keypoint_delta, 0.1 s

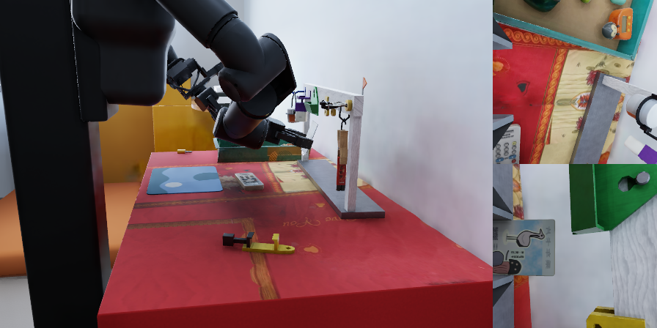R 163 211 1115, 94 32 12, 11 6 -99, 55. L -63 189 1295, 64 77 -7, 23 -28 -93, 67. Camera 334, 0 24 97, 100 0 0

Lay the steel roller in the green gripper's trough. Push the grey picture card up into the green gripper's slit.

R497511510505489490502487502 L485507519489510503489506494
